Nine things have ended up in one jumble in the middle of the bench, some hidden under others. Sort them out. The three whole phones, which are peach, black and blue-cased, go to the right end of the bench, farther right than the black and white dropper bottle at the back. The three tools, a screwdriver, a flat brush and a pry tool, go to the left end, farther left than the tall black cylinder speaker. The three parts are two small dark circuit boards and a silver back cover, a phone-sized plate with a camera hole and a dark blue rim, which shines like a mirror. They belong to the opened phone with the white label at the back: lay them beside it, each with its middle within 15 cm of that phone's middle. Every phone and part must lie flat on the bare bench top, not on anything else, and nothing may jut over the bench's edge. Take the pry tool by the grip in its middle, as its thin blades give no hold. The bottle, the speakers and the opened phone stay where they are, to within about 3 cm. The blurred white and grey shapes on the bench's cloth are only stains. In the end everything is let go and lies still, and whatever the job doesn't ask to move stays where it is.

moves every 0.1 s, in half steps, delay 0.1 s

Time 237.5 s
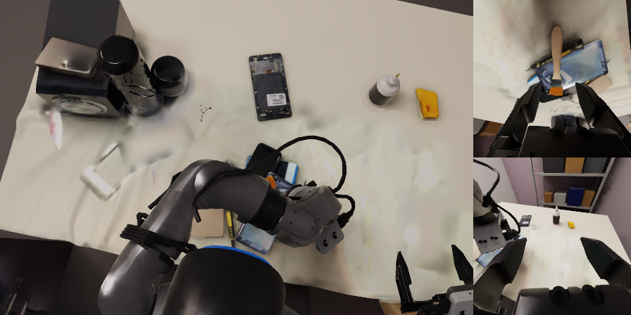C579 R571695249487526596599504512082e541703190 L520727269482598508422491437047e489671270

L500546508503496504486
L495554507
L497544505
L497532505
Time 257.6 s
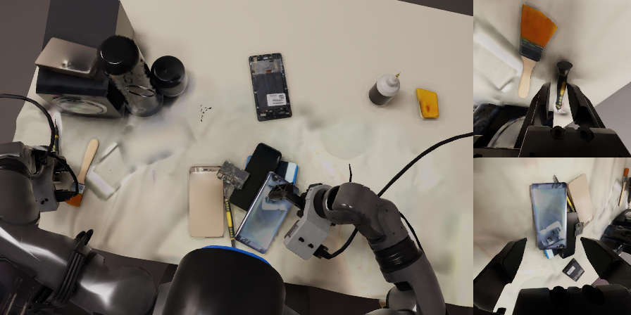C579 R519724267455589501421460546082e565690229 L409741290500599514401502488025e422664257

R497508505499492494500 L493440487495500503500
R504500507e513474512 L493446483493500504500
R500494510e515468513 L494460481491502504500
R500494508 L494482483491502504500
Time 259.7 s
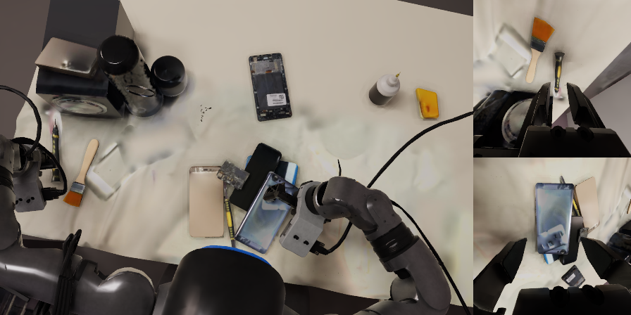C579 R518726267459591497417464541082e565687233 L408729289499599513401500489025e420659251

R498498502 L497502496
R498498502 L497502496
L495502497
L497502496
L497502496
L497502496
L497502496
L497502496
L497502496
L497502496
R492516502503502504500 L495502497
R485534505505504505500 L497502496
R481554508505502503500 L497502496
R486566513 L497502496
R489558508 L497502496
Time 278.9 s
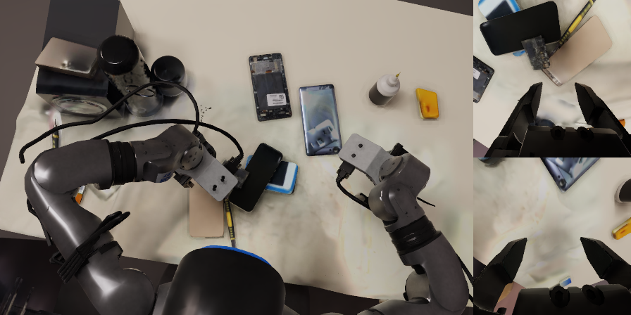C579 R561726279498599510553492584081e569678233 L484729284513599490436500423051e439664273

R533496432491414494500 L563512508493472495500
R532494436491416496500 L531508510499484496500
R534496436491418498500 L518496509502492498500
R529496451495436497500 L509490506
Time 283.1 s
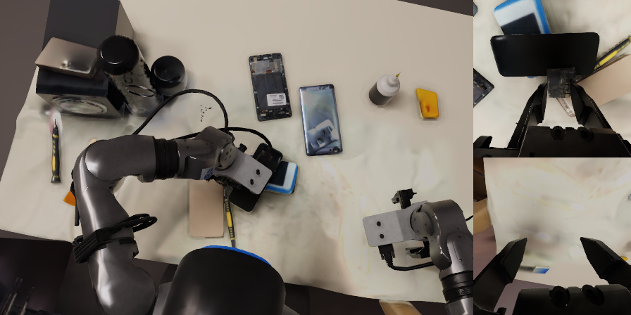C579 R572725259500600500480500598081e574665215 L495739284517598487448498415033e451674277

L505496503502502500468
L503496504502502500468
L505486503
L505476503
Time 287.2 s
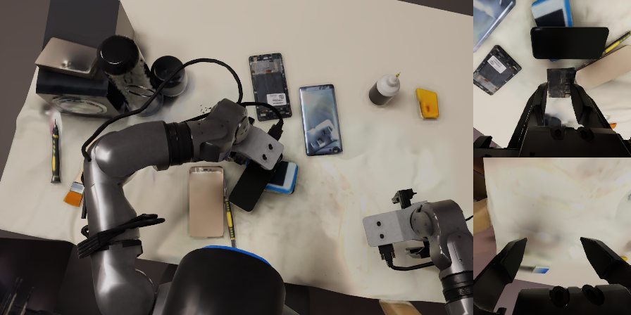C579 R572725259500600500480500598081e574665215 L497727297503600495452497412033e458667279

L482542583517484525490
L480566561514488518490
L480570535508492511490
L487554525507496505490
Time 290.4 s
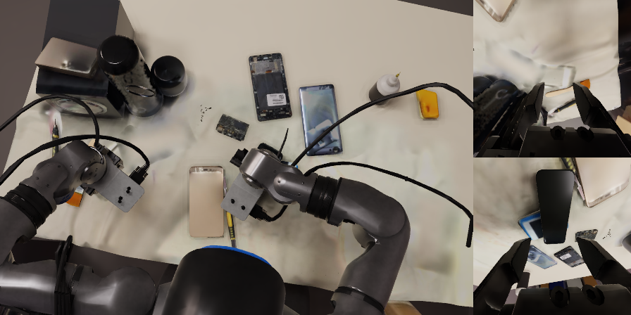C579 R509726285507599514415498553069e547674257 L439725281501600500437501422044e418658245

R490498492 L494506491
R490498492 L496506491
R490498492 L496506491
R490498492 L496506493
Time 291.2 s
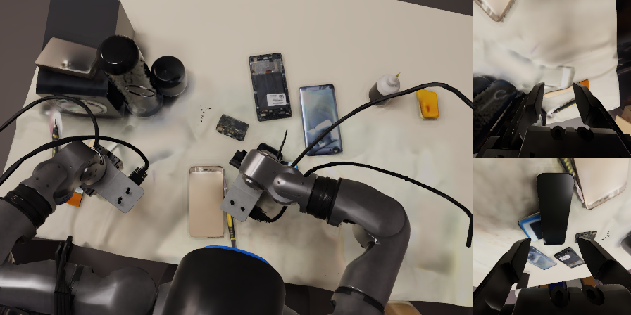C579 R508726284506599514415498552069e547674258 L439726280501600499438500422044e418658245

R491498496 L497504495
R491498496 L497504495
R491498496 L497504496
R491498496
R495498497
hold
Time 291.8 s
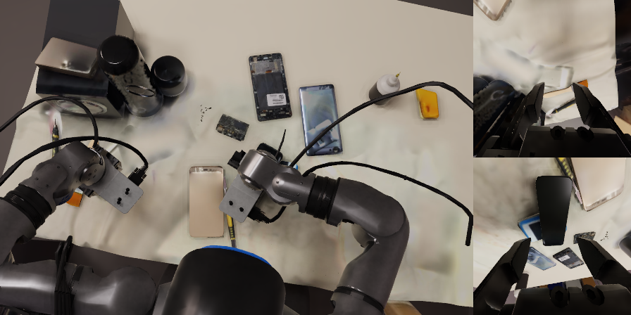C579 R507726284506599513414498552069e547674258 L439726280501600498438499421044e418658245

hold
hold
R496518499500496500500
R493538497
R494556499502496500500
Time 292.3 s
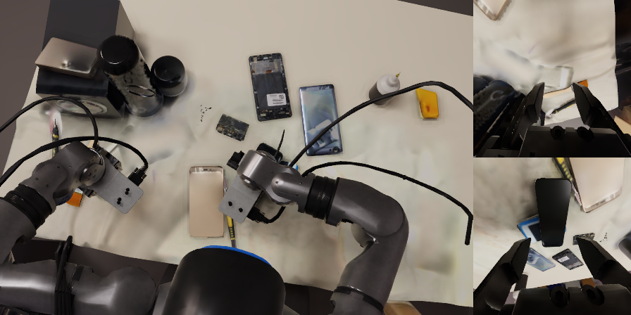C579 R507728283505599512414498551069e546675258 L439726280501600498438499421044e418658245

R499564504
R502552512508496498500
R504538511507498496500
R506520509505498497500e494500501
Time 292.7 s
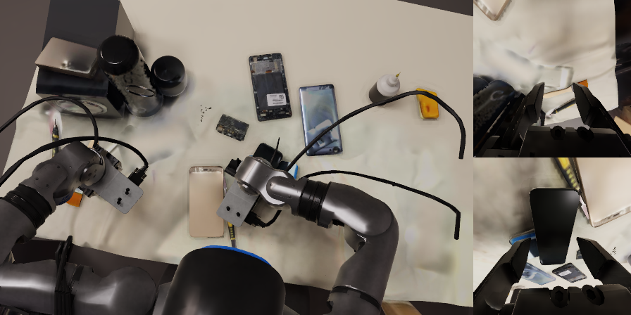C579 R505737282503599511414497550069e544679257 L439726280501600498438499421044e418658245

R504508507505498497500e496496503
R506502507504498497460
R505502503502500500460
R502502502502500500460
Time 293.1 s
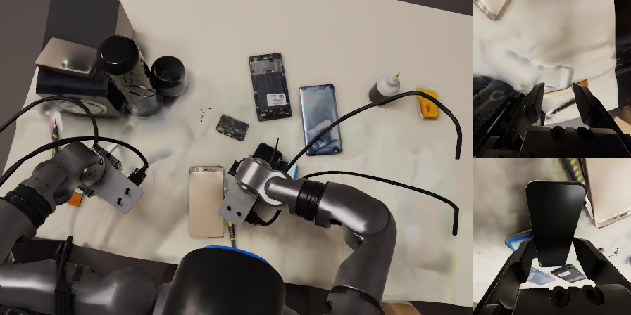C579 R506739283504599513413497549054e544679257 L439726280501600498438499421044e418658245

R502500502502500500460
R502500502502500500460
R502500502502500500460
R502490502
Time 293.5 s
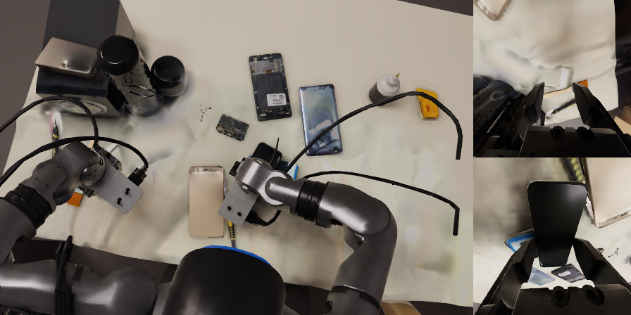C579 R506739283504599513413497549052e544679257 L439726280501600498438499421044e418658245

R502480502
R500456502
R498436502
R498436500
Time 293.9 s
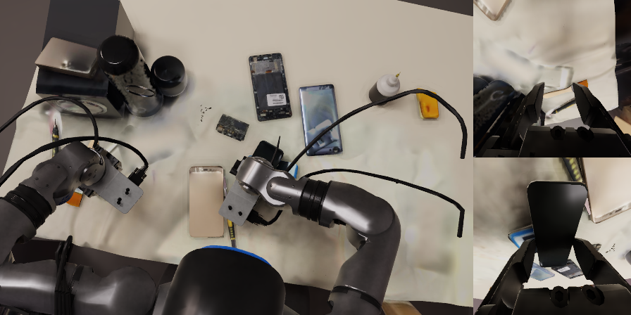C579 R506734284505599514413497549052e545677258 L439726280501600498438499421044e418658245

R498446498
R498468498
R498484498e499480504
R500494500e499486504
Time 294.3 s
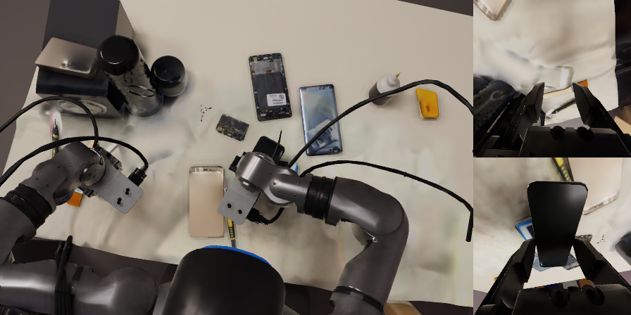C579 R506726283504599514413497549052e546673258 L439726280501600498438499421044e418658245

hold
hold
hold
hold
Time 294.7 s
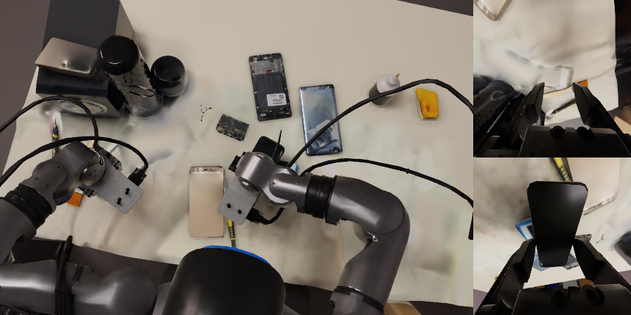C579 R506726283504599514413497549052e547671258 L439726280501600498438499421044e418658245

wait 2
R523500502500498500490
R547500503500494498490
R596502503498488498490
R620506500498482498490
R643508500496478499490
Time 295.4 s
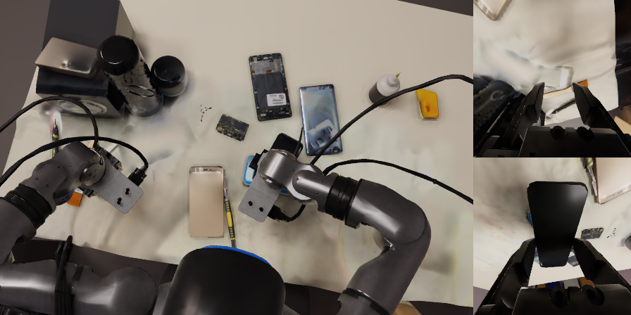C579 R518726285505599514412497548052e554669254 L439726280501600498438499421044e418658245

R647508501498476498490
R654508504497474496490
R660508506501474494490
R666510505498476492490
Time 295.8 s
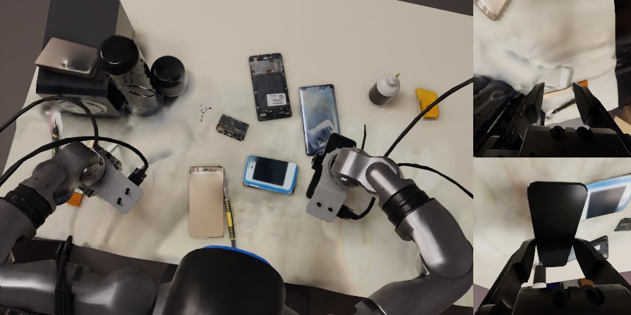C579 R544726285501599513407496538052e565664245 L439726280501600498438499421044e418658245

R674510502498478490490
R658526497496482489490e486520519 L518500496494506501508
R645538491493488485490 L536500495490512502508
R600552490493494487490 L571498490482524502500
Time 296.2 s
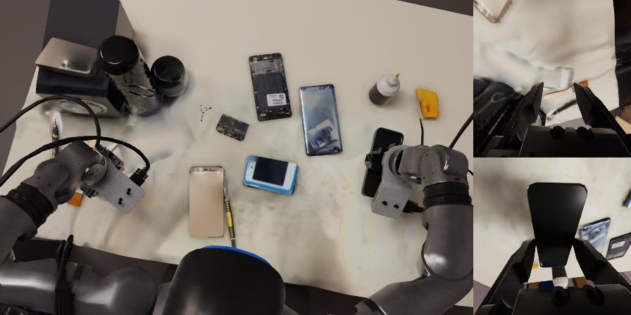C579 R567730288498599516403494525052e564665245 L440727280500600496436497423049e419658247

R571558490495498487490 L601496486475534499500
R548554486495502487490 L622496477473540497500
R539542490497502486490 L623494471473540495500
R535520491497500486490 L627494460480542492500
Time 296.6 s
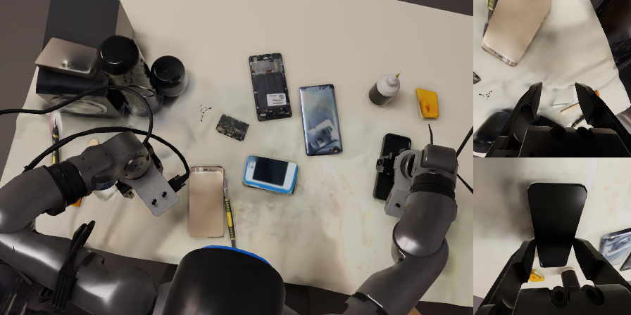C579 R573740288497599514403494523052e559672250 L458727277498598481421487440052e425662260

R534506489497500486490 L623492453487540488500
R530502488496498489514 L618492439501540485500e566536552
R526502487496498489513 L617494432511542484500e575542548
R526502487494500489510 L605494434519538484500
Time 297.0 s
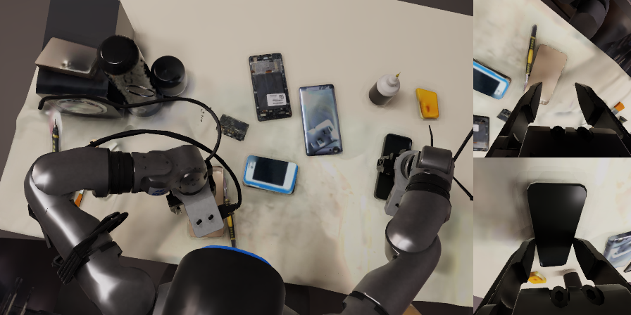C579 R574741288498599516403495523058e557674251 L480728266498596473407488465052e438667272

R524502485494500489500 L600492441523536483500
R520488488494500491500 L564512463518522488500
R526472487494500489500 L534530485513510493500
R518450488494498491500 L507526505508500498500
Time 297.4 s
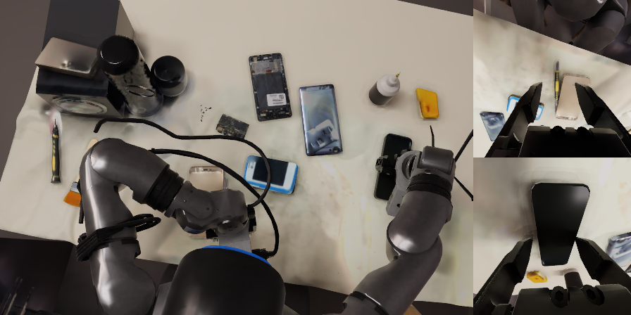C579 R575740288500599515403496523064e558673250 L496729255501598481401498484052e453674278

R513434491497498495500 L503512505
R506440491 L501502506
R498458492
R504480491495502497500
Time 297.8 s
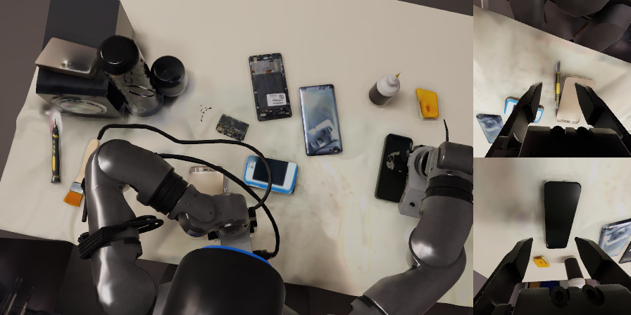C579 R577730287502599515402499522064e562666248 L496732255501599483401498484052e454675278

R507492493 L502498502
R507500493
R509500494
R511500494
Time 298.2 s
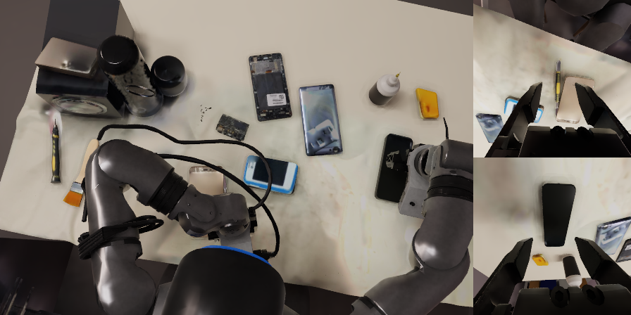C579 R576728287502599514402499522064e563664247 L496732255501599484401499484052e455675278

R511500494
R511502494
R511502492
R511500494
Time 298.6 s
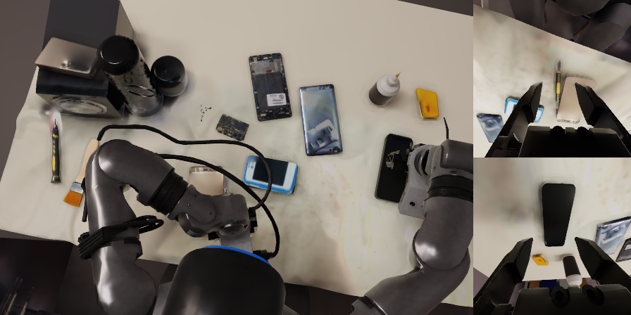C579 R576728287502599515402499522064e563664247 L496732255501599484401499484052e455675278

R509500494
R511502494
R511502494
R511500494
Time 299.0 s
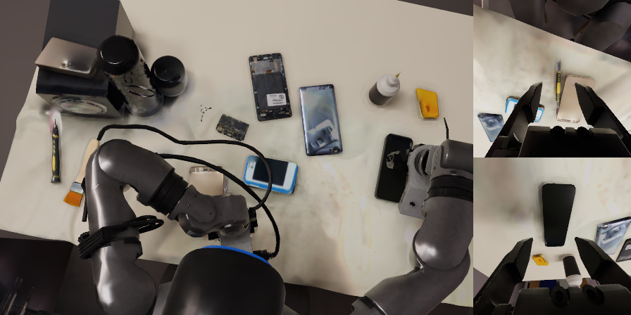C579 R577728287502599514402499522064e563664247 L496731255502599484401499484052e455675278

R509502492
R509502492
R509500494
R511502494
R511502494
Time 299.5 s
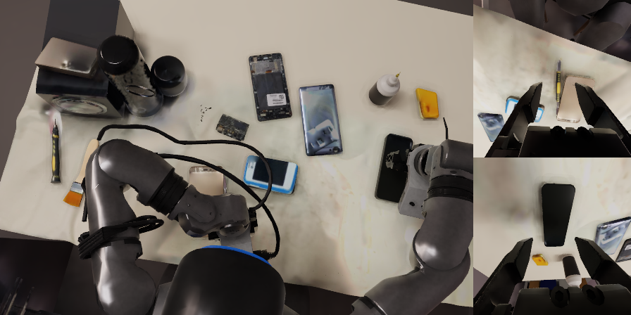C579 R576728287502599514402499522064e563664247 L496731255502599484401499484052e455675278

R511500494
R511502492
R511502492
R509502494
R511502492
R511502492
R511502494
R511502494 L498516502500500500468
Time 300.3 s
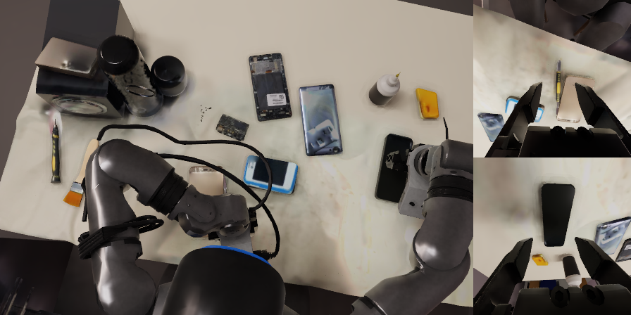C579 R576728287502599514402499522064e563664247 L496731255502599484401499484052e455676278

R513502491 L499534504502500500468
R511502492 L499554504500500500481
R511502492 L499562504
R511502492 L498550502
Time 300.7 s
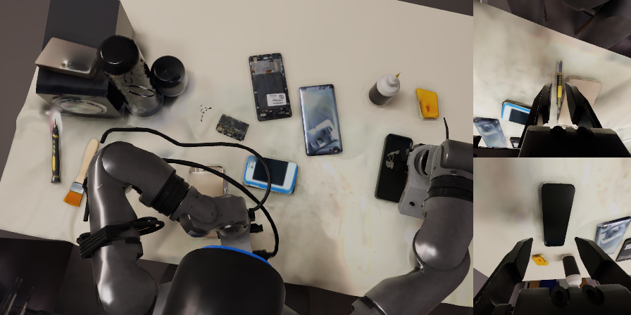C579 R576728287502599515402499522064e563664247 L496737256502599485401500485021e455678277

R511502492 L498538502
R511502492 L498520500
R511502494 L498512500
R511502494 L498504498
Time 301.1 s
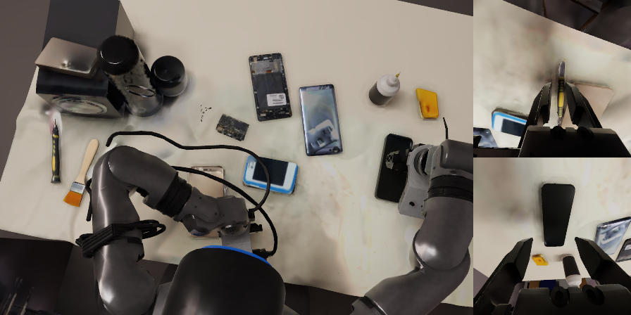C579 R576728287502599514402499522064e563664247 L496743256502599485401500485021e455681277

R513502491 L498504498
R511502492 L497504496498500500479
R511502492 L497504496498500500479
R511502492 L497502496500498500491
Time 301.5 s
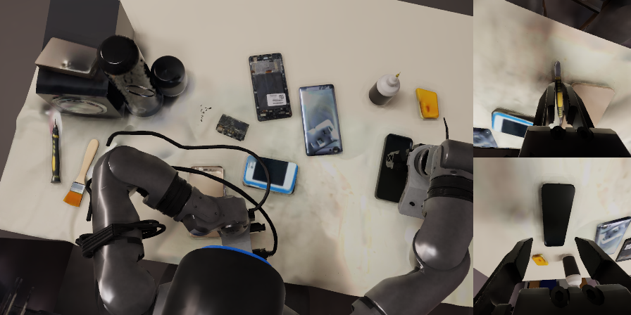C579 R576728287502599515402499522064e563664247 L496743256502599485401500485010e455681277

R511502492 L497504496500498500491
R511502492 L497504496498498500491
R511502492 L507502496
R511502492 L518500496
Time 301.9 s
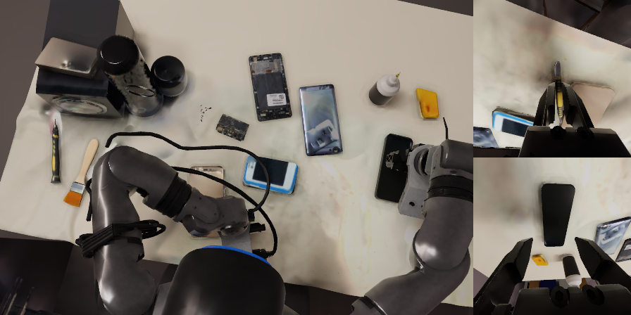C579 R576728287502599514402499522064e563664247 L496743256502599486401500485010e456681277

R511502494 L522488498
R509502494 L520478498
R509502494 L510454500
R507502494 L505436497
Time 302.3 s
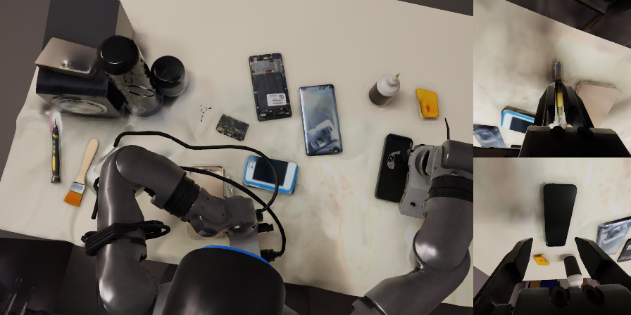C579 R577728287503599514403499523064e563664247 L500741256503599486401501485010e458680277

R507502494 L499430496
R507502494 L499434496
R507502494 L499460496e496490501
R507502494 L499482496e498502500
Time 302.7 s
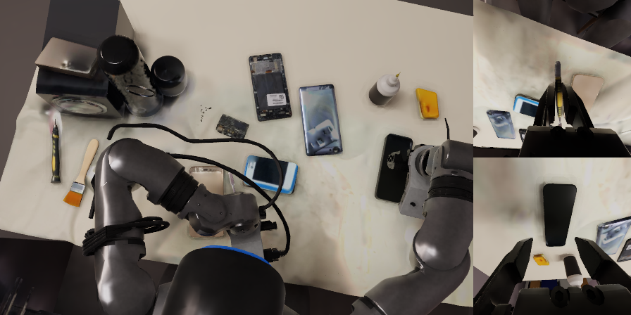C579 R577728287503599514403499523064e563664247 L501730257503599486401501485010e458675278

R507502494 L502496498
R507502494
R507500494
R505500497
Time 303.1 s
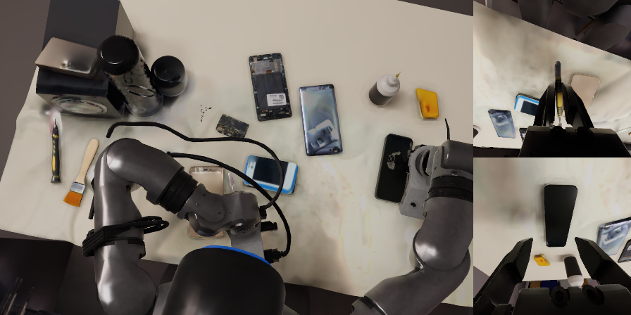C579 R577728287503599514403500523064e563664247 L500728256502599485401500484010e458675278

R504500497
R504500497
R504500497
hold
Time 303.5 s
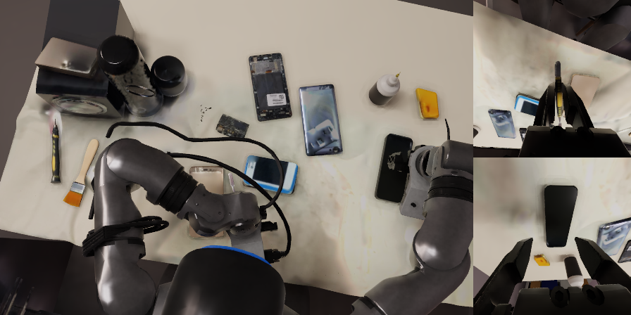C579 R577728287503599514403500523064e563664247 L501728256503599484401500484010e458675278

hold
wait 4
L481500508500492502491
L463500518499484504491
L427500531496466509491
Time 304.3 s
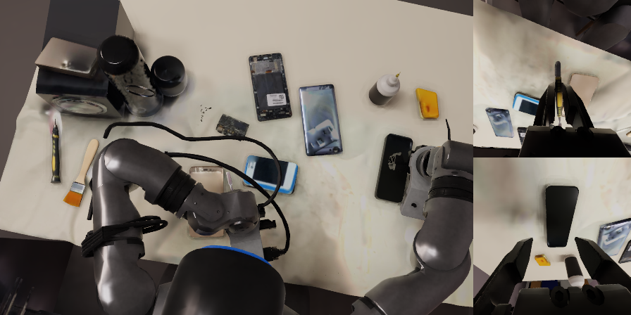C579 R578728286504599514403500523064e563664247 L499728257502599485402499480010e455675277

L402500540492454512491
L384500544491446514491
L382500544493444514491
L384500544495440513491
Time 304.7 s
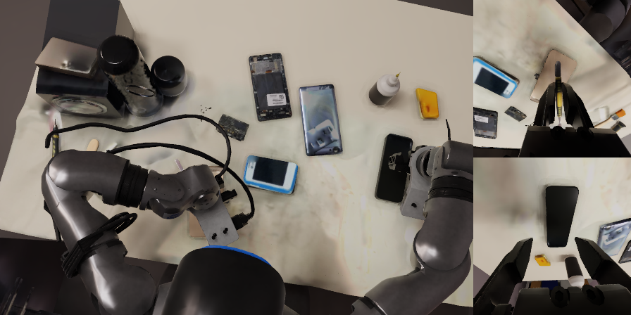C579 R578728286504599513403501523064e563664247 L480729267499599483413491451010e438671272

L388502543495436513491
L394502540496432513491
L396502539501428514491
L403502534505426513491
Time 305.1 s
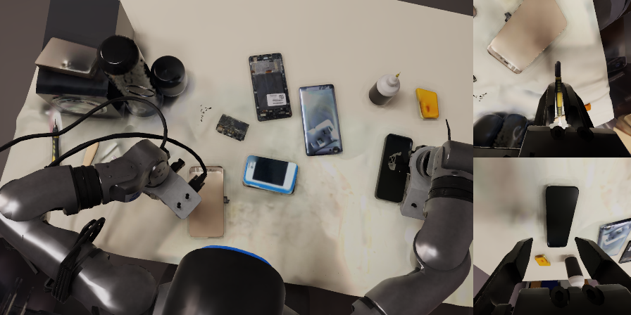C579 R578728286504599513403501523064e563664247 L459729275496598481441483421010e426666261

L404502532507422513491
L406502527508418511491
L407502527510416510491
L411502522510414510491
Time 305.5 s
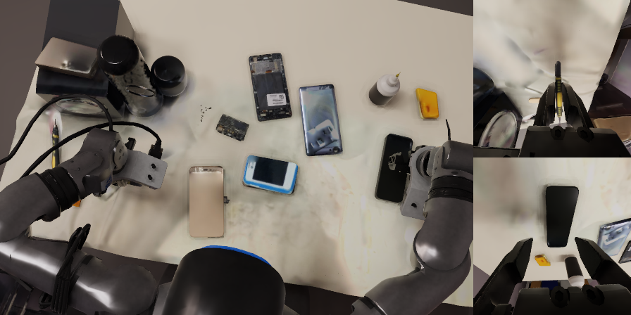C579 R578728286504599513403501523064e563664247 L442729280496599485484484403010e421663255

L414500519512414510491
L418500517514412507491
L419500514515412505491
L419500512515412503491
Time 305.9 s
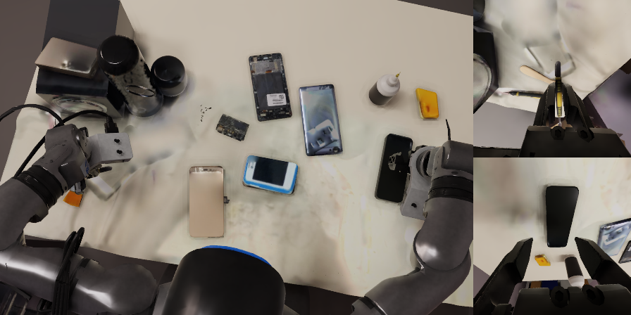C579 R578728286504599513403501523064e563664247 L428730284497600491533493406010e420661252

L419500512515410503491
L421500512515410501491
L420500510516410499491
L420500510516410497491
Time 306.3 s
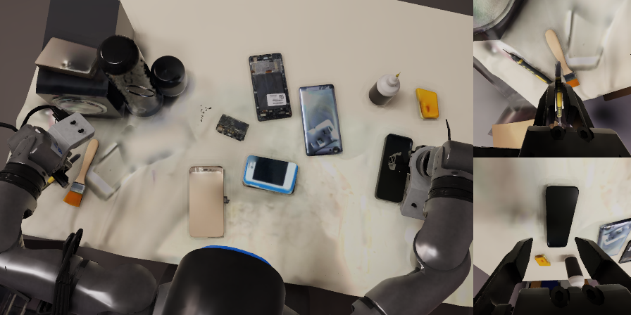C579 R578728286504599513403501523064e563664247 L415730287498600499575501434010e420661251

L420498510517412494491
R475500497498498500518 L428500508515418495491e500526508
R452500493498496498518 L432502508513426495491e502532510
R400500488498492500510 L441516512515434493491
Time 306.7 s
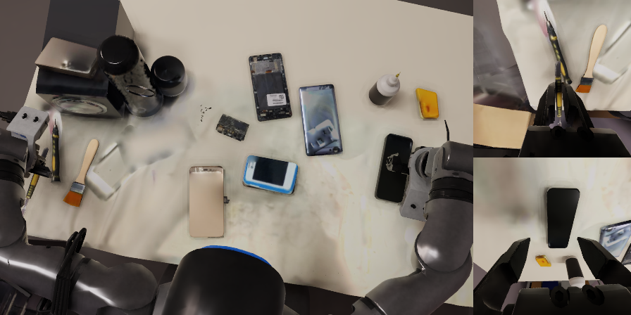C579 R577728285506599512403503523076e564664246 L403732287498600504597502478010e421665253

R359498490498488502500 L443520520519438494491
R321494493499486506500 L450536506512456500491
R320492487496488503500 L467548498506474501491
R321496481495490503500 L474542493503488504491
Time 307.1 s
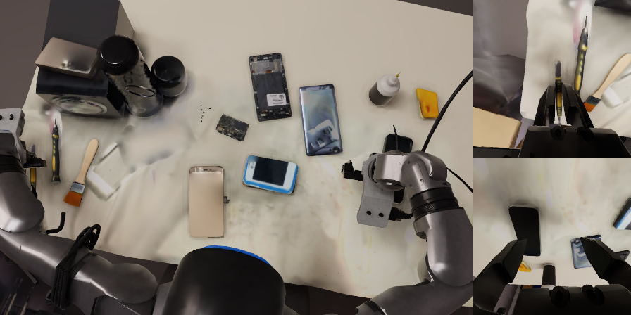C579 R555729282508599510402506517081e565666243 L398739290502599511600498508010e423673258

R321498475493490504500 L478534492501494506491
R334496476494492499500e441540553 L471512487498496509491
R334494476496492499500e420538561 L477506486496498509491
R339494479496494499500 L477504486496502511514
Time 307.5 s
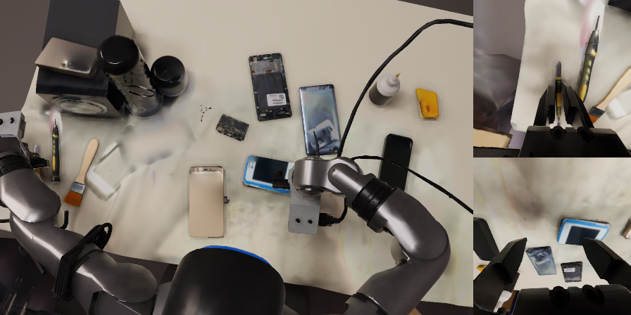C579 R524730278508600505401507508081e557671251 L397743291504599515599494513010e426679261

R339492479496494499500 L483506485496502509513
R349498478493494497500 L487504486495500505509
R353498481493496497500 L485504487495498507500
R387498486496498499500e387484515 L485490487495498505500
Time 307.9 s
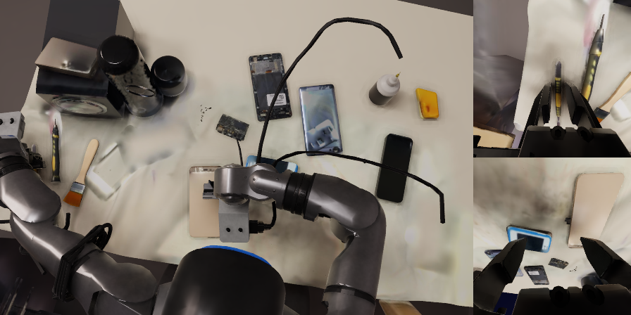C579 R495730274509600503400509500081e537676260 L396743291502599515599496511020e426679260

R410498488496498501500e409476506 L487476486495500505500
R456500495 L487448486495498505500
R476502491495502503500 L486428491
R491498496 L497438495
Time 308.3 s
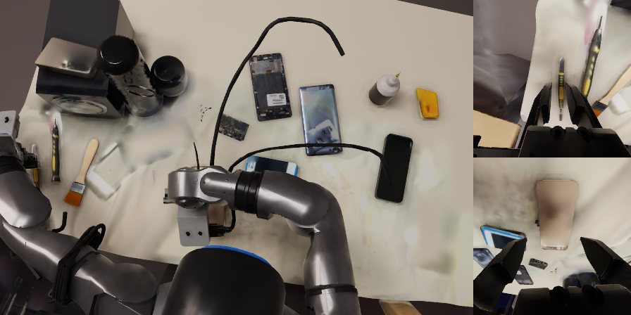C579 R482730273511599503401511499081e522673262 L395738290500599513599499511021e424675259

R489496494e491478504 L498454492
R489496494e491478504 L489474488
R491498494 L487488486
R490500492 L489498488
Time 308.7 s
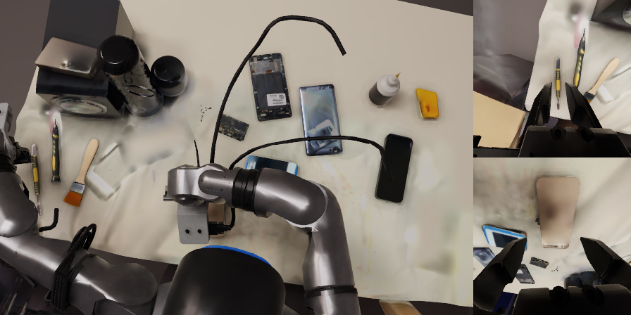C579 R482729273511599503401511500081e521671262 L396731291501599513599498511021e422669257

R491498494 L488498490
R491498494 L488496490
R489496494 L486496491
R489496496 L488496490
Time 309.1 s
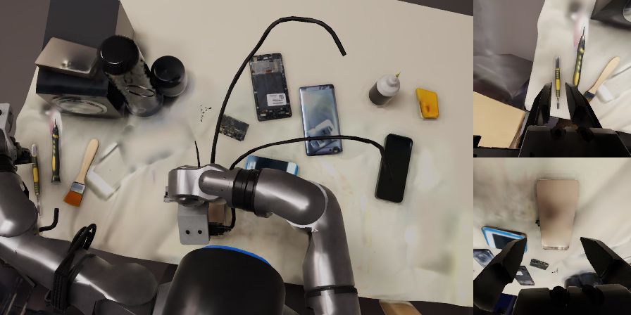C579 R482730273511599502401511500081e521671262 L396731291500599513599498510021e422669257

R491496496 L486496491
R489496496 L488496492
R489496494 L486496491
R489496496 L486496491
R489496494 L486496491
R489496496 L488496492
R489496494 L488496492
R489496494 L488496492
R489496494 L488496492
R489496496 L488496492
R489496496 L489498494
R491496496 L491498494
R491496496 L491496494
R491496496 L491496496
